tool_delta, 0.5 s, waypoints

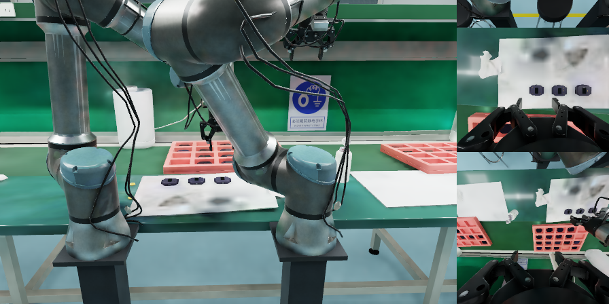R 246 67 1112, 1 88 48, -100 2 -2, 87. L -21 369 1115, 7 100 0, -99 7 -8, 72. Camera 503, 0 33 95, 100 0 0

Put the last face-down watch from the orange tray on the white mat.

R500500500500500500501 L500499492500500500500
